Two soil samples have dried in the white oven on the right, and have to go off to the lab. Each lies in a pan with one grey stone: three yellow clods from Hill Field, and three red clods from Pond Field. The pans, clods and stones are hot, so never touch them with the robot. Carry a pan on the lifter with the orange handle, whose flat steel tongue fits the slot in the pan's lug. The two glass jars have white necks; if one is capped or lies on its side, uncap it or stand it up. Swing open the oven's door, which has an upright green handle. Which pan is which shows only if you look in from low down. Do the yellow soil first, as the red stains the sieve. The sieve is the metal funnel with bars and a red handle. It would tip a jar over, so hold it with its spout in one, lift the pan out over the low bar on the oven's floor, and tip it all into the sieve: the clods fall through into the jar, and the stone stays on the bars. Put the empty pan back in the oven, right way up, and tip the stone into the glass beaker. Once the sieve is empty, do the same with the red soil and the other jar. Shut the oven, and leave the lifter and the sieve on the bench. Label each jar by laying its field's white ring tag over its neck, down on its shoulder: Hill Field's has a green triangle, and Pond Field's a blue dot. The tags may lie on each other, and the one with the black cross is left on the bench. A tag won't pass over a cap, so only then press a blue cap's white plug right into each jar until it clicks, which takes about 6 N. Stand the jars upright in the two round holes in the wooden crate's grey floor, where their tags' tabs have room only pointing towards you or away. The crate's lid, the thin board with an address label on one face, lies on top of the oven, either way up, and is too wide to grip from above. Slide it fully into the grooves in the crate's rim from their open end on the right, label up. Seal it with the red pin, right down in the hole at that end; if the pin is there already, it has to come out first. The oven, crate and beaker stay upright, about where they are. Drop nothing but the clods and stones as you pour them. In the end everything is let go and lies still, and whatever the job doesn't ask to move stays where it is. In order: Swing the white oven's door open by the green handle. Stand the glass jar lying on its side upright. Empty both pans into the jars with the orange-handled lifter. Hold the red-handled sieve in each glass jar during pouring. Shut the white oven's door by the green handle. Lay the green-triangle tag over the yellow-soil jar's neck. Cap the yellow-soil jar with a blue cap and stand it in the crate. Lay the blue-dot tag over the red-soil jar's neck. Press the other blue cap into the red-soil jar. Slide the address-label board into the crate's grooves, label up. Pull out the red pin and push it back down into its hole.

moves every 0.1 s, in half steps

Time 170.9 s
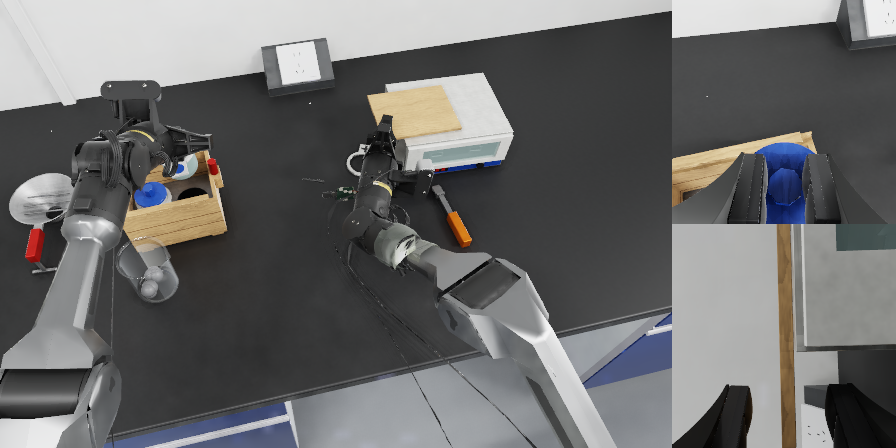C555 R531665421517498598507600501035 L438650392502559581600497499017

L499468514512502501490
L502456509513502499490
L503452507515502499490
L503454507513500499490
L503456507513500499490
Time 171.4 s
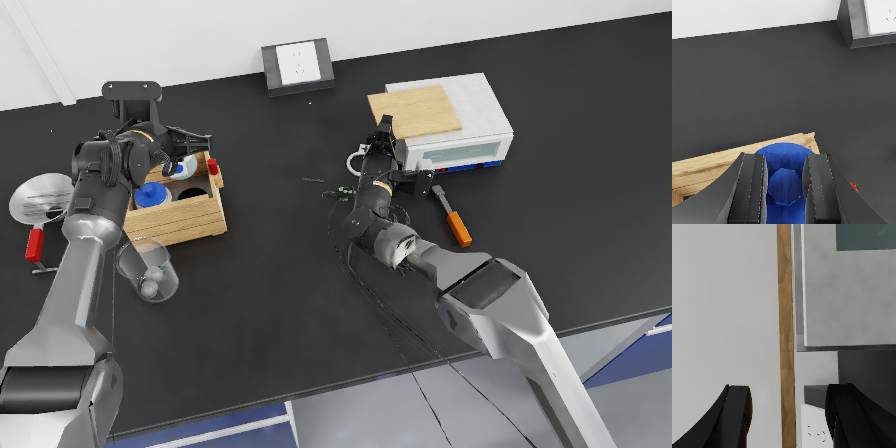C555 R531665421517498598507600501035 L437650392503558581600498498017

L503458505513500499490
L502472502509500498490
L502478502507500497490
L502482500
L500488500
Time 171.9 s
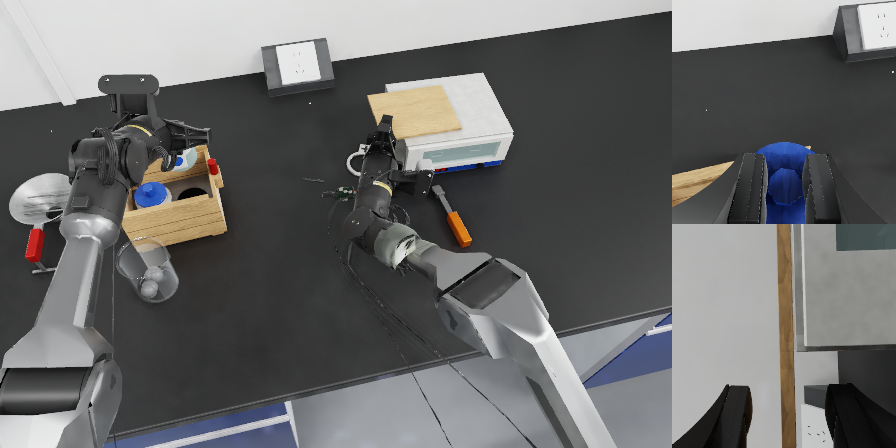C555 R531665421517498598507600501035 L438647393503555583600497498017

L500490500
L500496500
hold
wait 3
L504522499494500507490
L508540500489500512490
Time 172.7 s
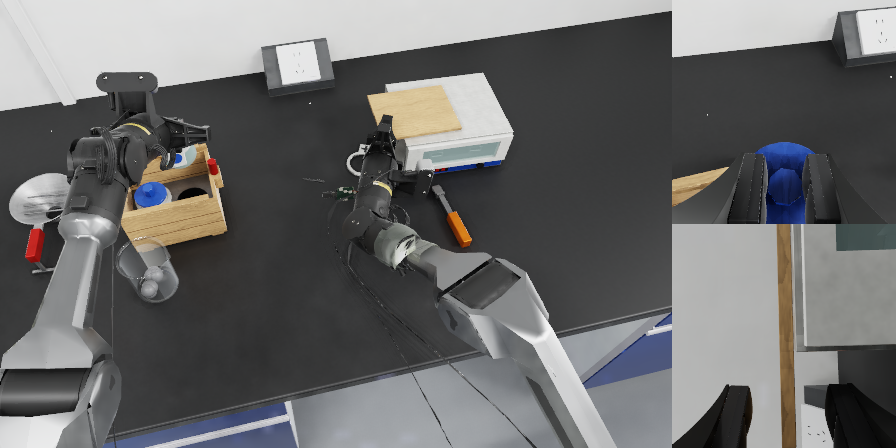C555 R531665421517498598507600501035 L437646393503554584600498498017

L510558500484500517490
L515576499480500518490
L517588498476500517490
L517588498476498517490
L513584497478498516490
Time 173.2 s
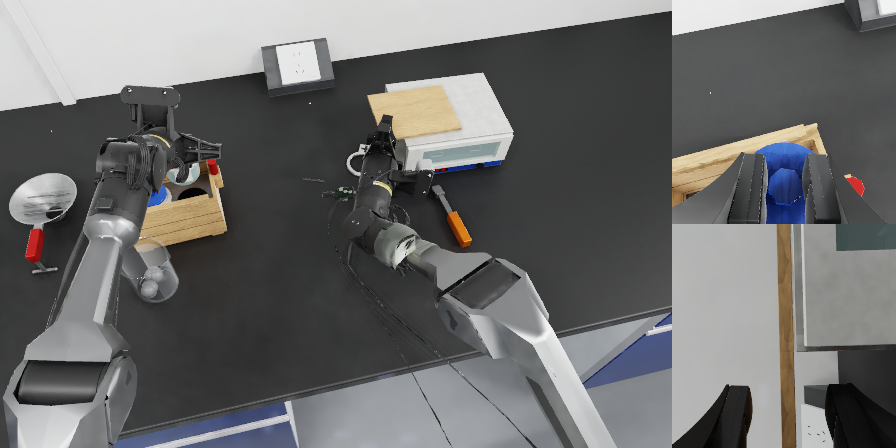C555 R531665421517498598507600501035 L439656393497562579600507498017

L511580496478498516490
L507574495481498514490
L504570493481498512490
L502552492484498509490
L502536492488498508490
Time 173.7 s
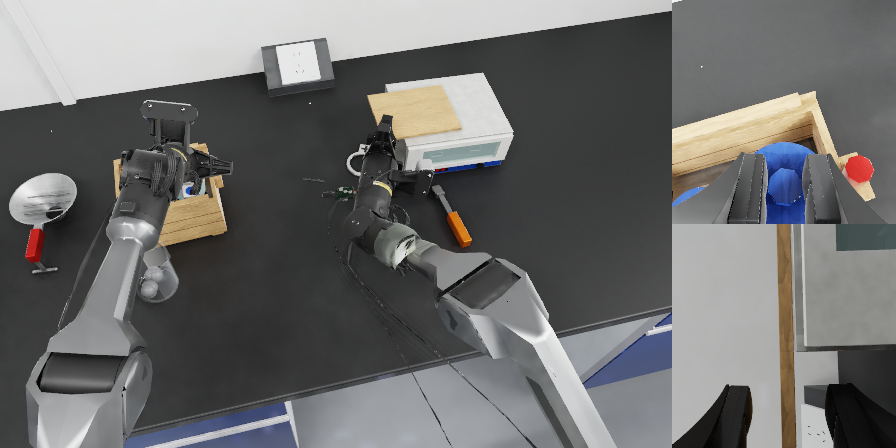C555 R531665421517498598507600501035 L440665393493567574599512498017

L502524492490498506490
L502520492492500507490
L502520492490500506490
L500522492490500506490
L499520494493500505490
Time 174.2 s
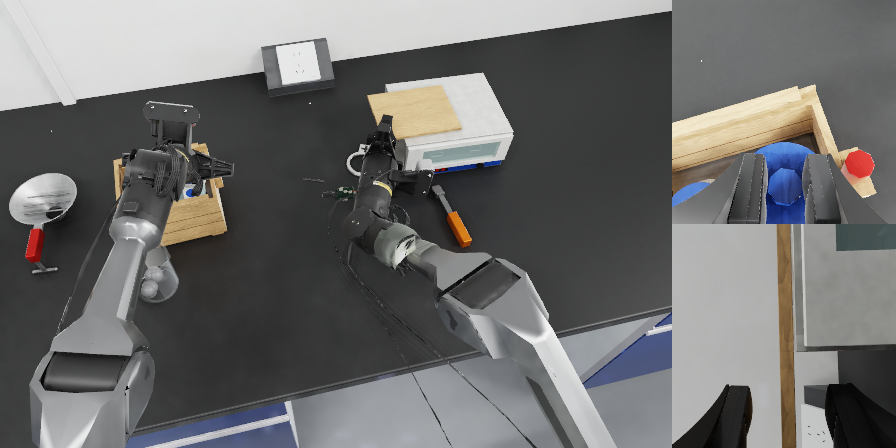C555 R531665421517498598507600501035 L440666392492569572599513498017

L499514496
L500510498
L500510498
L500508498
L498504498
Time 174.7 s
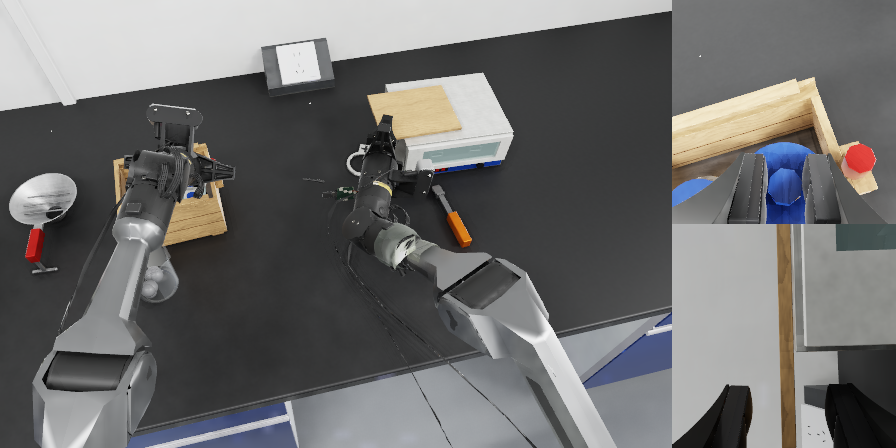C555 R531665421517498598507600501035 L440667392492569572599514498017

hold
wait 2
L500496502
L500496502
L502502502
L502508502
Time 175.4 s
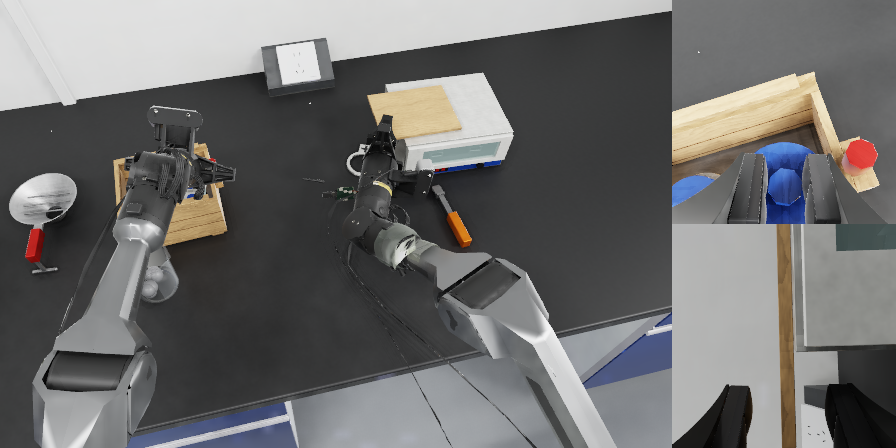C555 R531665421517498598507600501035 L440668392492570571599514498017

L502512502
L503514503
L503510505
L503510505
L500508502503500495490
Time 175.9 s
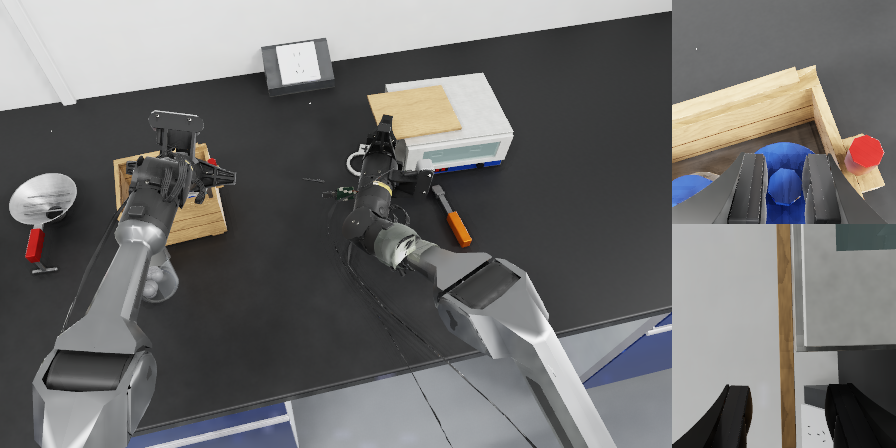C555 R531665421517498598507600501035 L440671392491570571599514498017

L498502502504498491490
L489506502503498484490
L485506503503498476490
L483510502504498472490
L483510504506500473490
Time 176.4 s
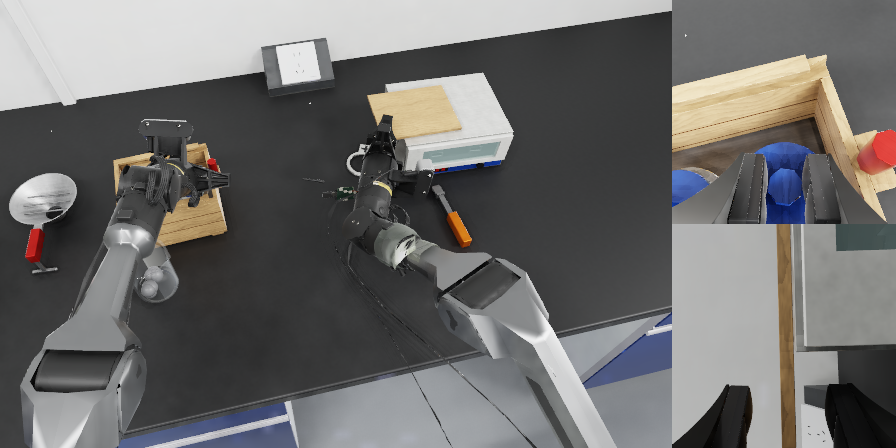C555 R531665421517498598507600501035 L438674392498570572600503500017

L489508502504502480490
L496506501504502491490
L500498502503502495490
hold
hold
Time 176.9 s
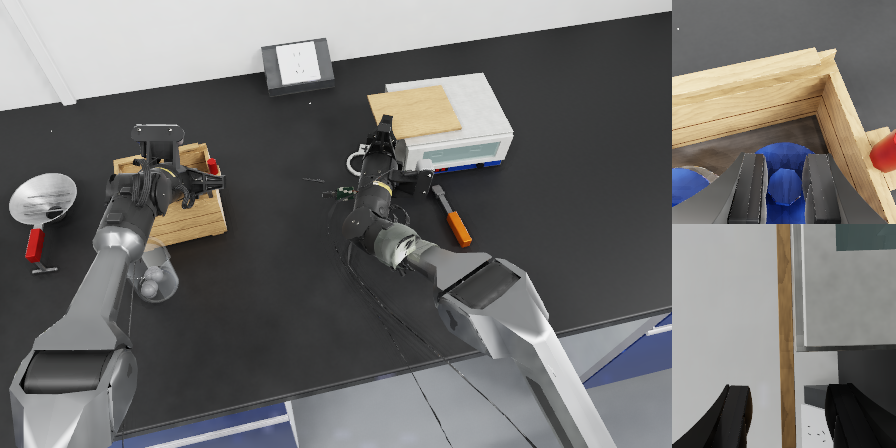C555 R531665421517498598507600501035 L438676392502569572600499498017

hold
L500498502501500496514
L500498502501500496510
L502498502500500498506
hold
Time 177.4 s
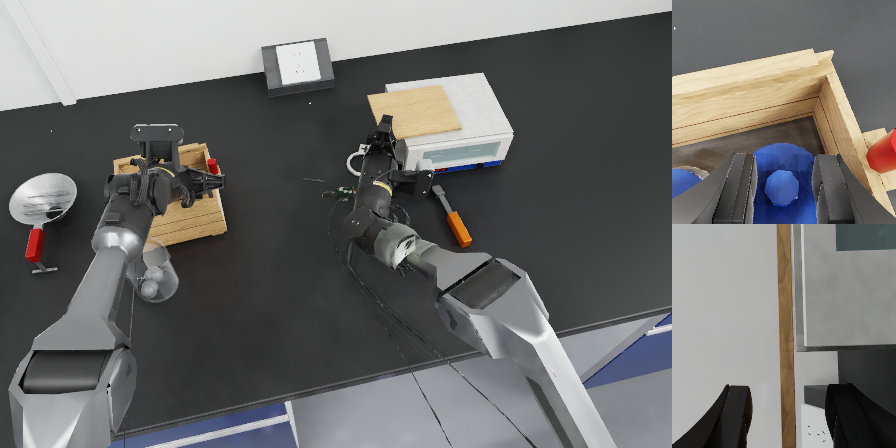C555 R531665421517498598507600501035 L438676392504569573600497498026

hold
hold
L498474498
L499448494
L520420482508502500513
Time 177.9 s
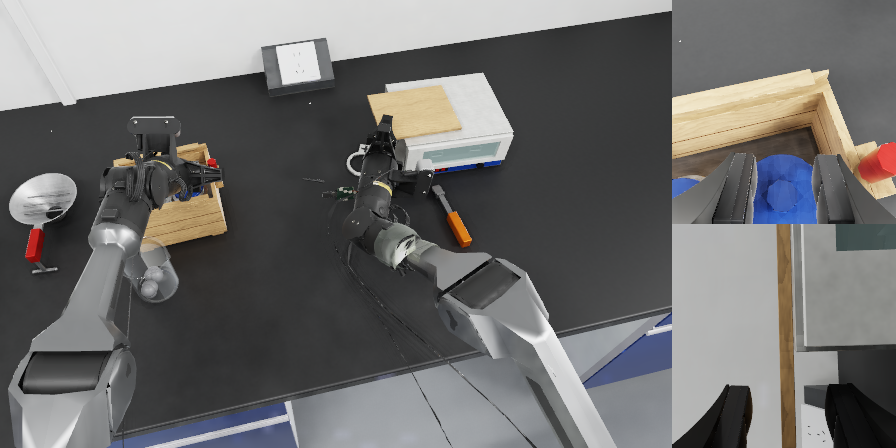C555 R531665421517498598507600501035 L438670392504567574600497498030

L539400472516506500513
L556426461521510498507
L575462455521512498500
L566506461515510499500
L547532471508508500500
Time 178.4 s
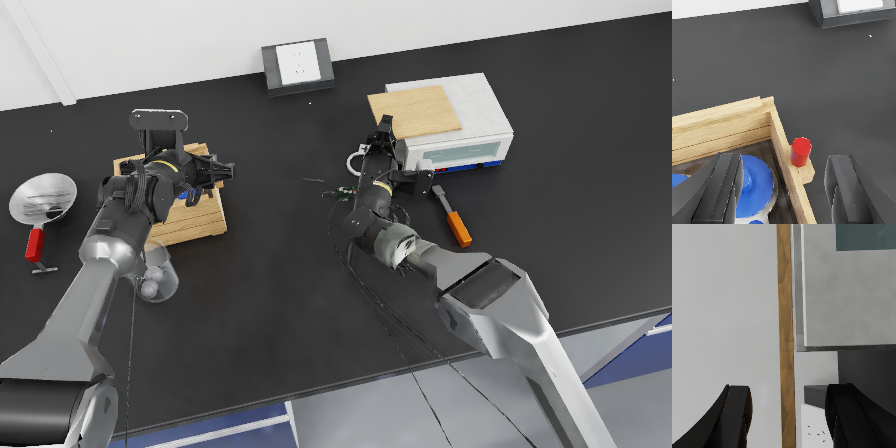C555 R531665421517498598507600501035 L447658385508557582600497492040

L526530485
L513522495
L511512498
L510510500
L511512498
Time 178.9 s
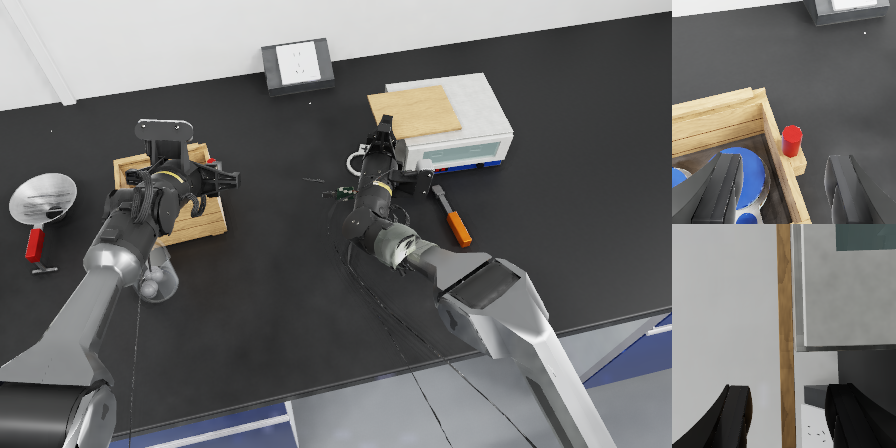C555 R531665421517498598507600501035 L448659384509556583600497492040

L511514498
L511512498
L506508499
L504506501
L500506500
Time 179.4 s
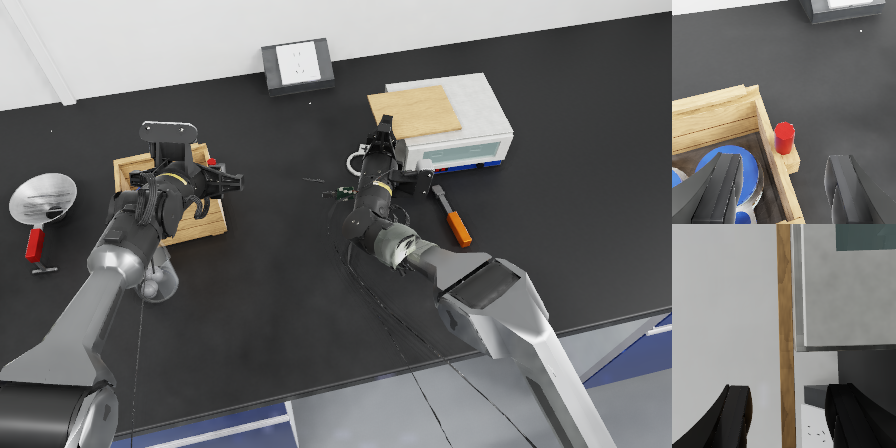C555 R531665421517498598507600501035 L449660384509556582600497491040

L500506500
L500506500
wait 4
L502522519
L504542538
L504552548496500499500
L504548546
L504524538
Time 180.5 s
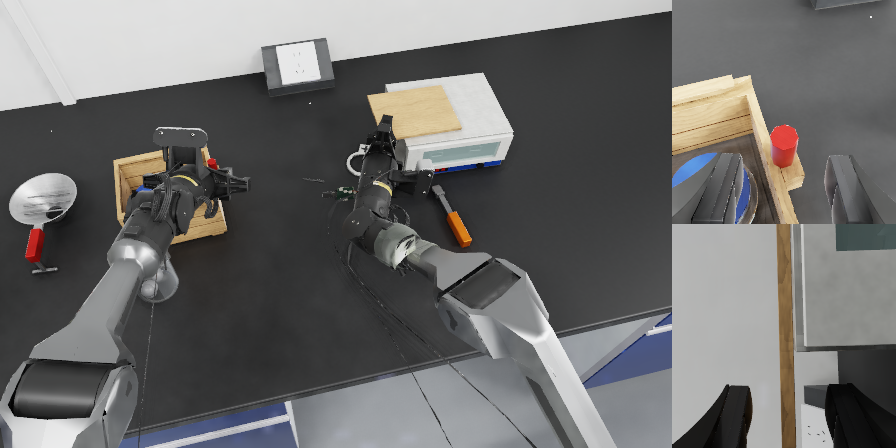C555 R531665421517498598507600501035 L450670390509557581600497491040

L503504531502500500500
L502490519
L502486509
L500486502
L500488500
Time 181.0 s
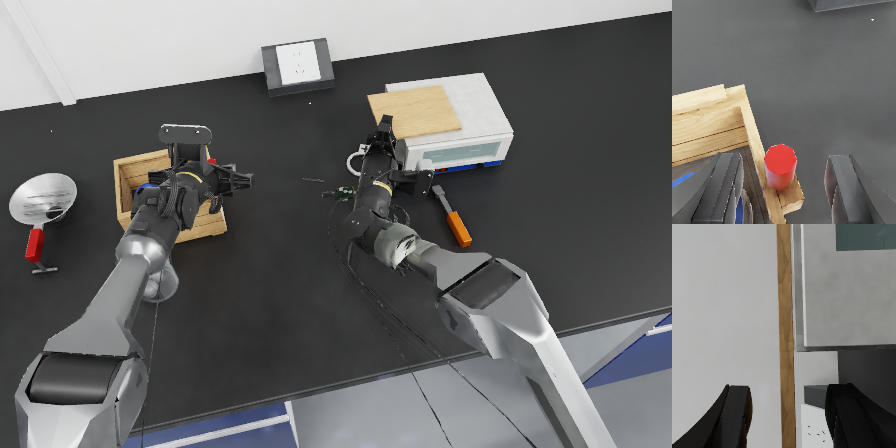C555 R531665421517498598507600501035 L450672394510557582599497491040

L498488500
L498488500
L498490500
L498490500
L500492500
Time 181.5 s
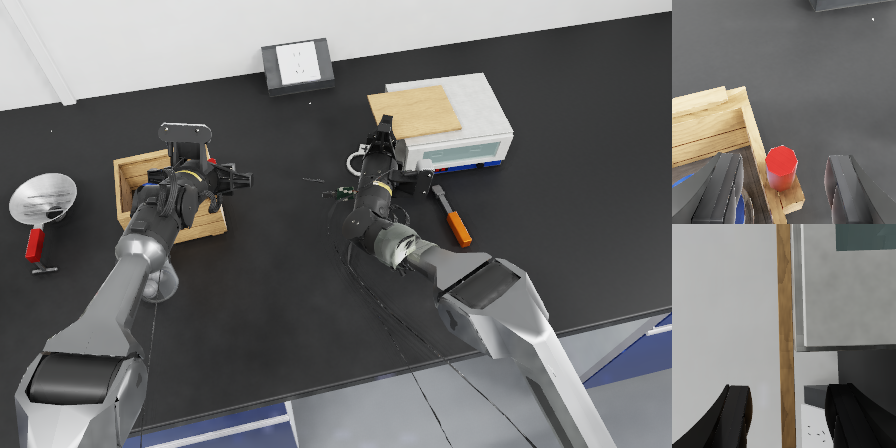C555 R531665421517498598507600501035 L450671394509557582600497491040

L500494500
L500494500
L500496500
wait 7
R498500500500500500465 L500498500500500500466
R500500500500500500465 L500498500500500500466
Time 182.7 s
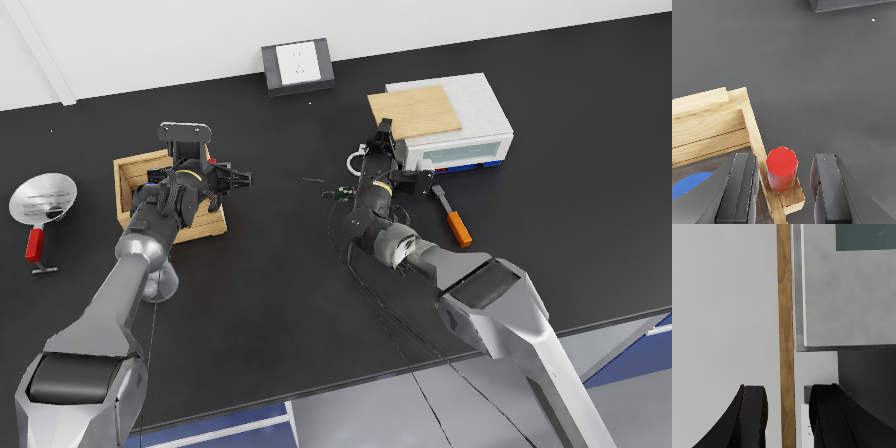C555 R531665421517498598507600501020 L450671394509557582600497491025

R500500500500500500480 L500498500500500500482
R500500500500500500495 L502500500500500500492
R498500500500500500495 L502500500500500500492
R500500500500500500495 L502500500500500500492
hold
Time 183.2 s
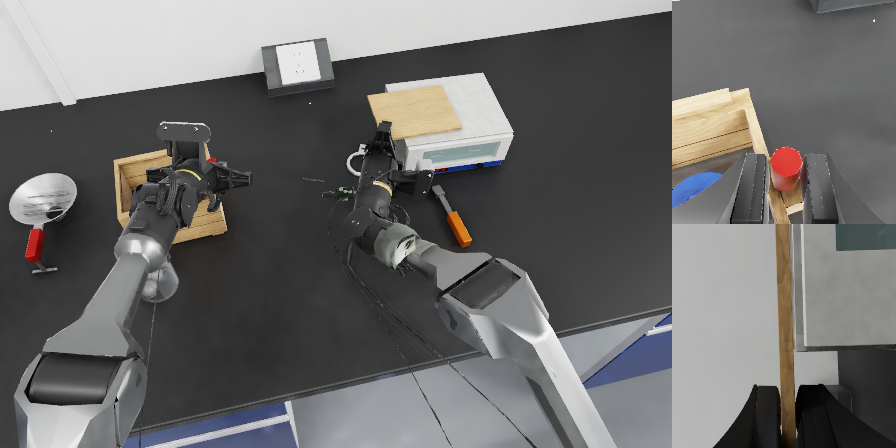C555 R531665421517498598507600501006 L450671394509557582600497491015

hold
R500462498 L502484500502500498490
R500422498 L502468502
R487408495502494474495 L502462502
R477406495505488450495 L502458502
R467426493507486432495 L500446500
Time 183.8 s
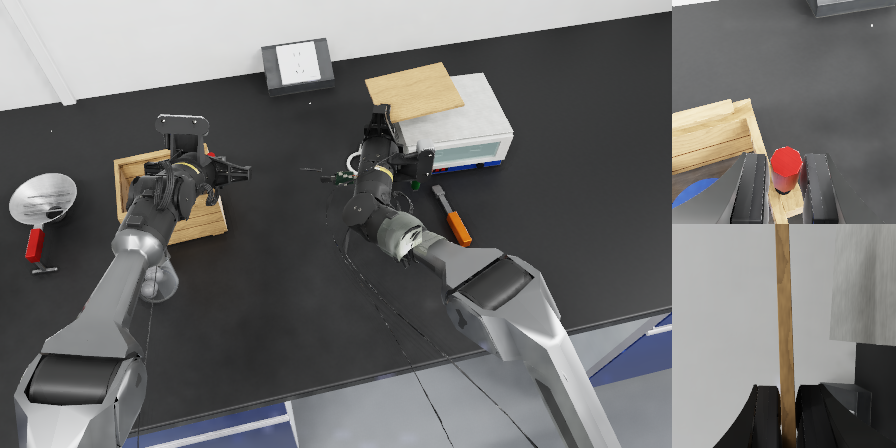C555 R529653421514496599520598501006 L450667394509558581600497491015

R461448493504486425495 L500432498
R455458490507486424495 L483436457498504498490
R450458487507486424495 L467448419490506498490
R450456483511486423495 L453468387488506499490
R452456483512488425495 L437482376490504500490
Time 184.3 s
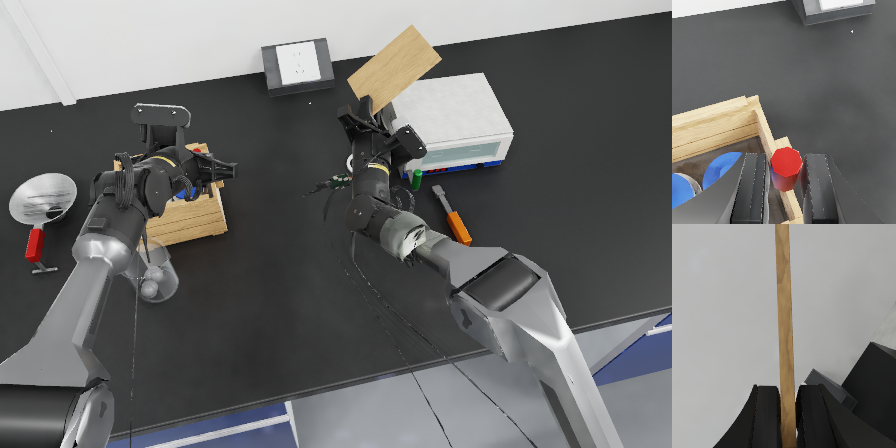C555 R518646420499490600566574508006 L447654381513560579599496487015

R455458482514490425495 L436496371492502500490
R455460482514490425495 L440500374
R457464480516492428495 L449506388
R458464478518492428495 L456512404
R460468477519494431495 L468522430496500499490
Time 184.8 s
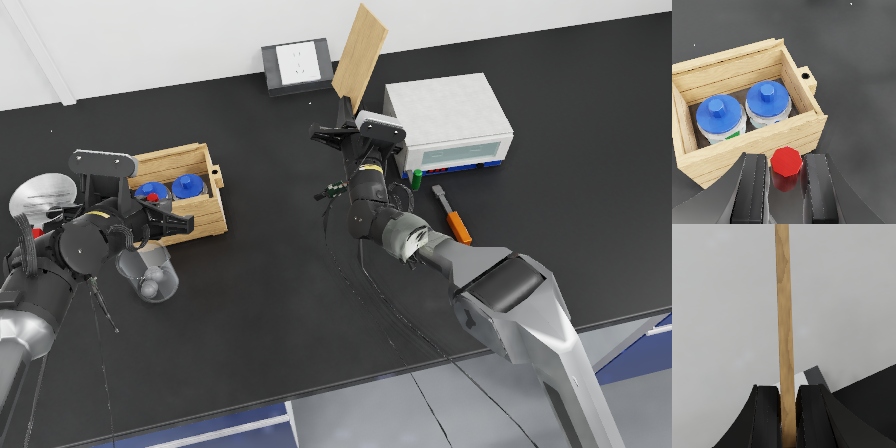C555 R506644417483487598594529520006 L438647356514560579599497485015

R460470477521494431495 L476532450494500501490
R460472475521494431495 L485538474492500500490
R463474473523494433495 L488540489492498498490
R465476474525496434495 L490540498493498496490
R465476474526496436495 L489538502493496496490
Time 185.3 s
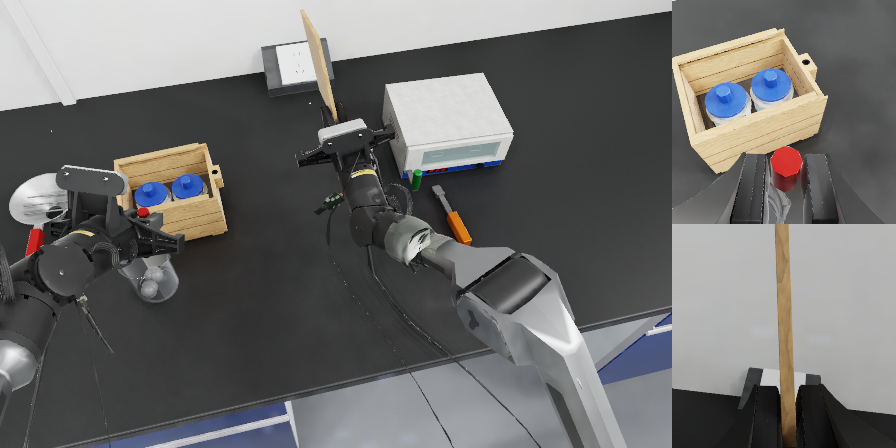C555 R496646413469488594593476528006 L437647351515560579598499483015

R467480472526496436495 L491538502493496496490
R467482472526494438495 L491538502491496496490
R472484471527494440495 L491536502493496496490
R473486472529494443495 L495530503493498496490
R475488472531496443495 L498522502495498497490
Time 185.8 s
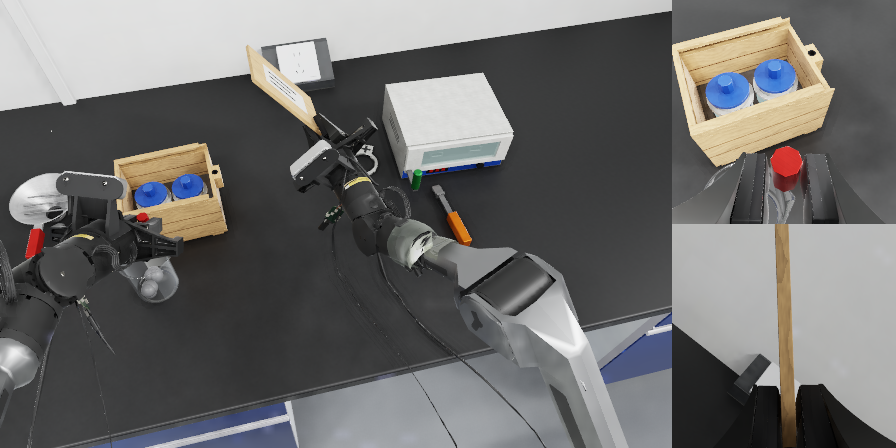C555 R487652407455493589565429527006 L436650351514561578599497485015

R475490472531496443495 L500510502
R477494473532494446495
R477496473532494446495
R479500473532492448495
R479504473532492448495
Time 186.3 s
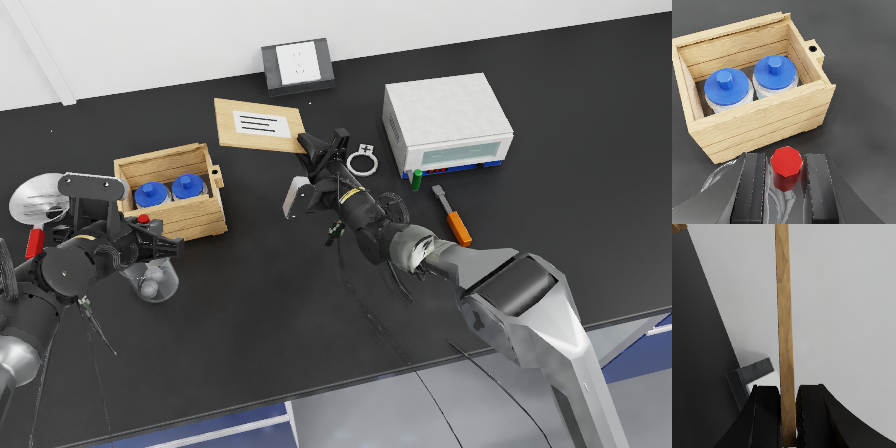C555 R482662401444500583520403514006 L436651351514562577599497485015

R483502476530492455495
R485498476529492461495
R493488486524496477495
R497478493517500489495
R502470498510504502495
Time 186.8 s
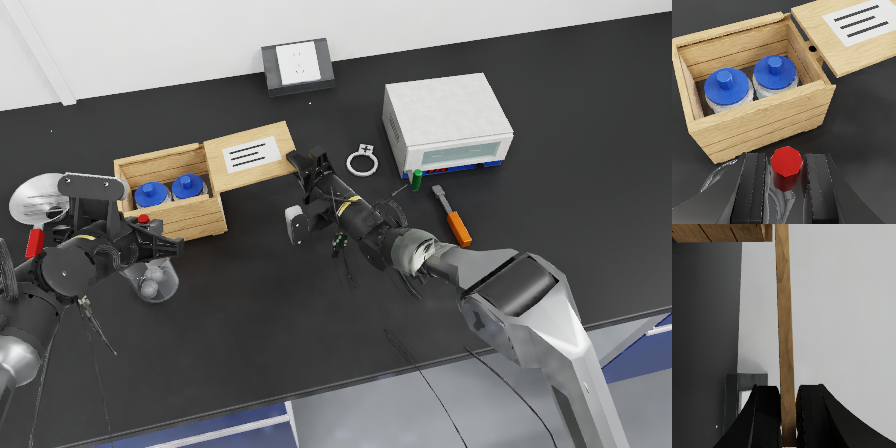C555 R480669397438505578490401498006 L436651351514562577599497485015

R504468501504506509495
R506468501501506515495
R505466503500506516495
R507466504500506516495
R507466504500506516495
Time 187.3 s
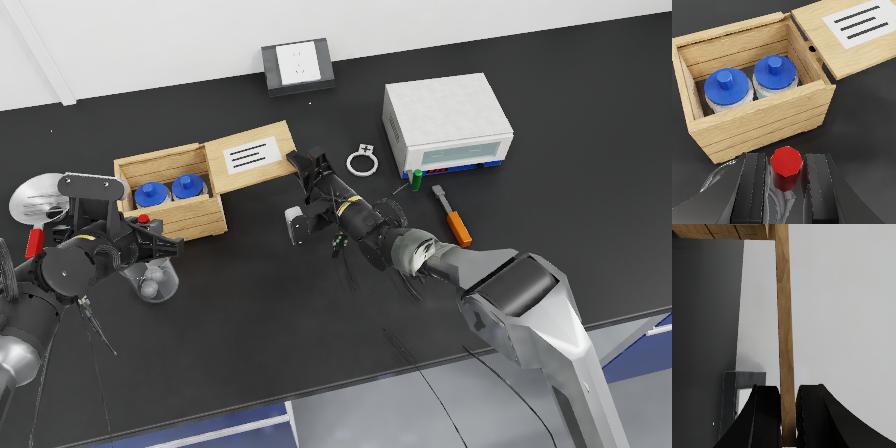C555 R480668397438505579488401497006 L436651351514562577599497485015

R505470503500504516495
R503476503501504513495
R502486500500502508495
R500492500
hold
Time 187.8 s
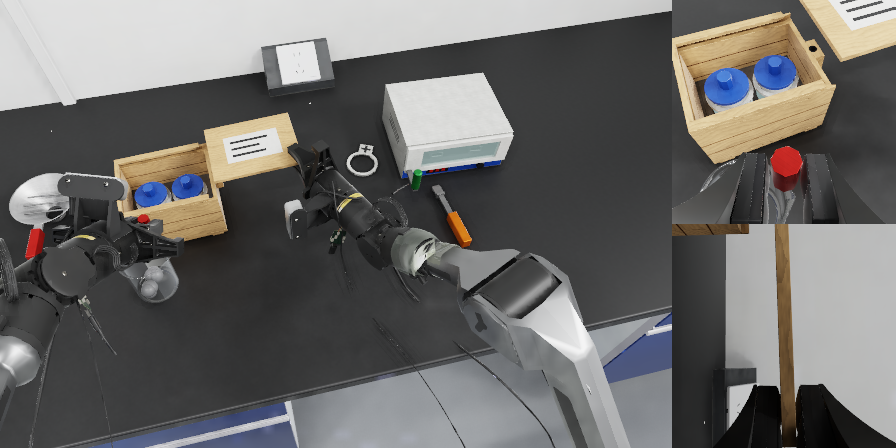C555 R481665397440501580493400497006 L436651351514562577599497485015

hold
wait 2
R498520500
R498538498500498500495
R498546498
R498554498
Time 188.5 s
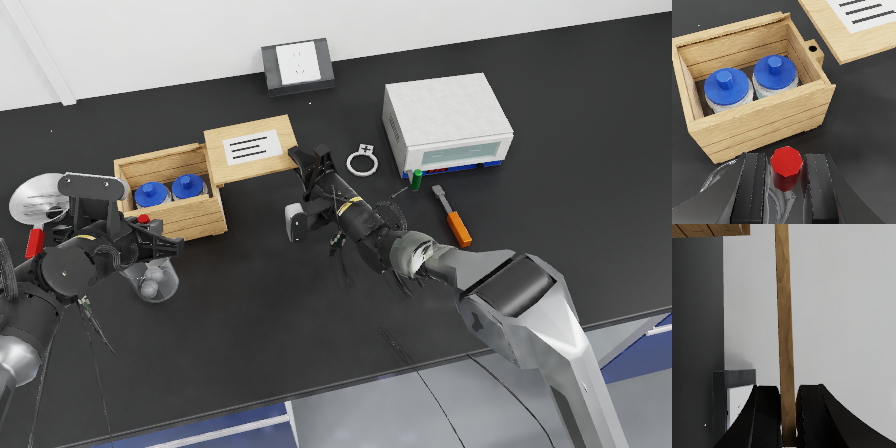C555 R481667397440499580495400496006 L436651351514562577599497485015

R498546498
R498534500497498495495
R498524500
R498520500
R496520499
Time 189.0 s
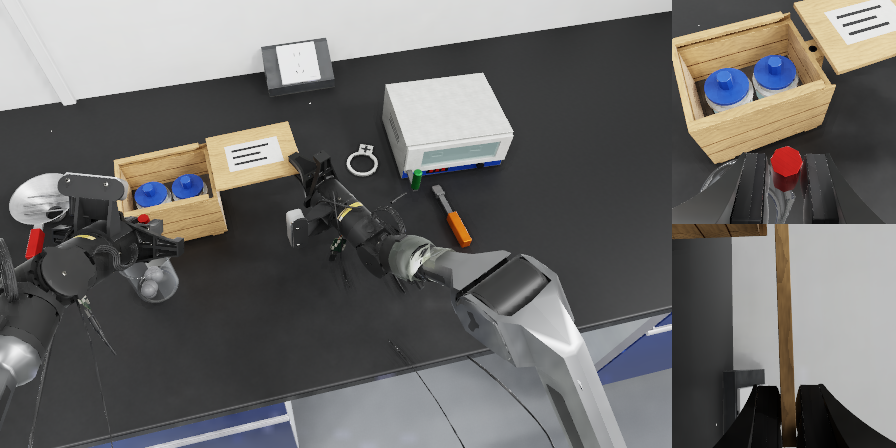C555 R481670397439500580495400496006 L436651351514562577599497485015

R496520499
R498516500
R498508500
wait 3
R500502502498502500495
R497504503496504499495
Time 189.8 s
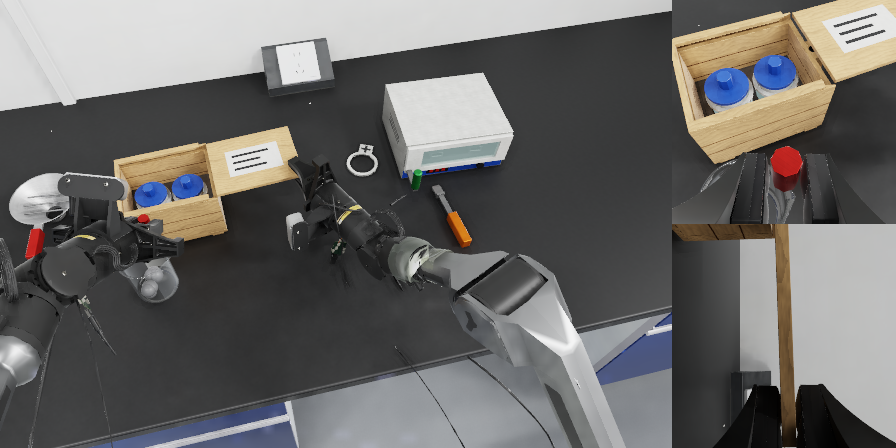C555 R480672397439502579494400497006 L436651351514562577599497485015

R497506503
R495506503
R494502501500502500495
R494498501503502503495
R492500500502502500495
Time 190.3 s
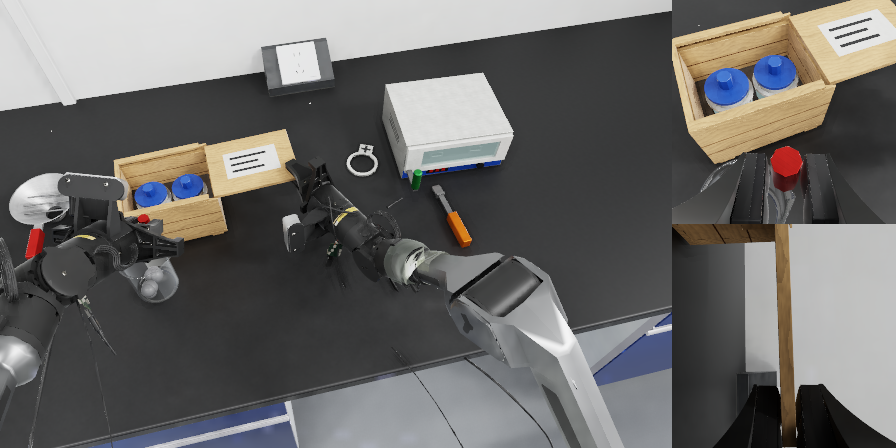C555 R479673396440503580493400499006 L436651351514562577599497485015

R490502500
R488500499
R486500497500500500495
R484498497
R482496496
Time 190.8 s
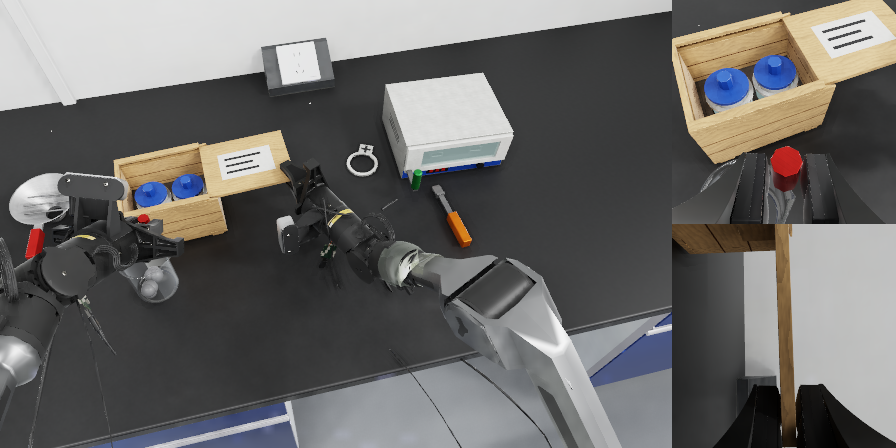C555 R476674396440502580494400499006 L436651351514562577599497485015

R481496494502500498495
R483500494503500497495
R491500496
R494498499
hold
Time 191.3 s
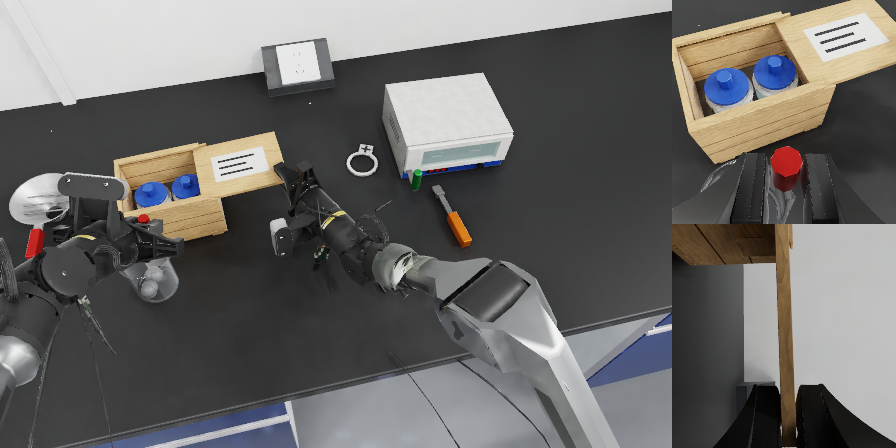C555 R474674395439502579493400498006 L436651351514562577599497485015

hold
hold
hold
hold
hold
hold
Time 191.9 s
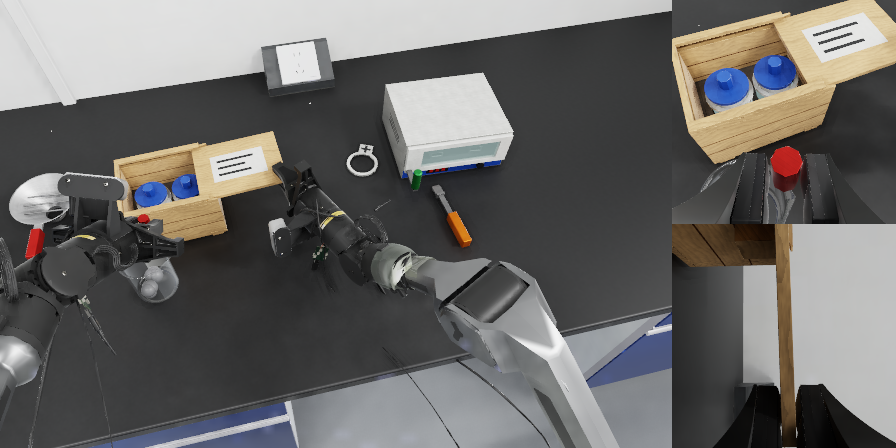C555 R474673395439502579493400497006 L436651351514562577599497485015

hold
R490500498
R479500493
R469500491
R466500488
R467500491
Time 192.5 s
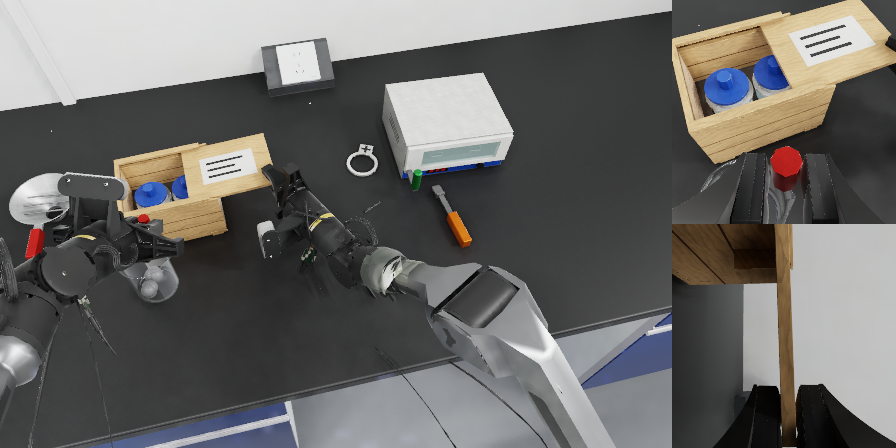C555 R469673393439502579493400497006 L436651351514562577599497485015

R469500491498500502495
R469500491
R469500491
R467500491
R462498488
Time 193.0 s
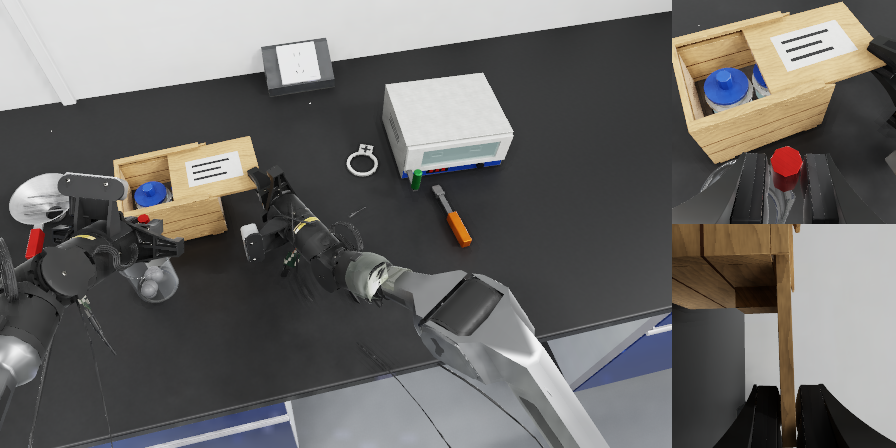C555 R463674392440502580494400498006 L436651351514562577599497485015

R462498486
R462498486
R460498485
R460498485
R462498486
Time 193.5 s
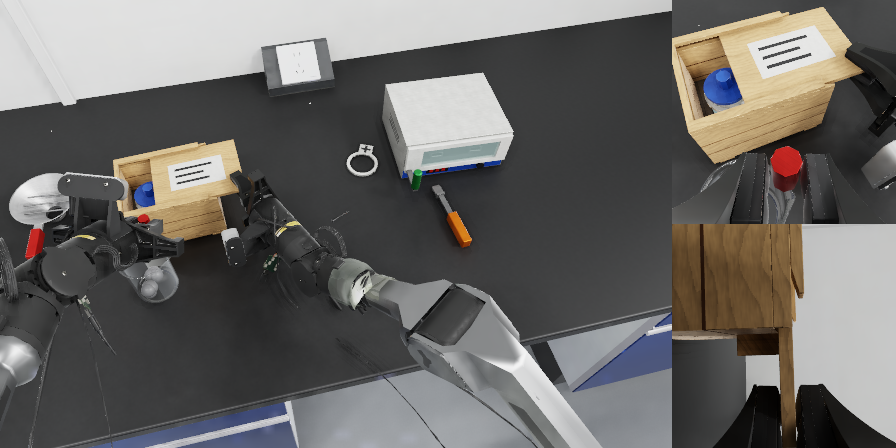C555 R455674390440502580494400499006 L436651351514562577599497485015

R466498486500498500494
R477498491
R489498495
R495498497
R497496497
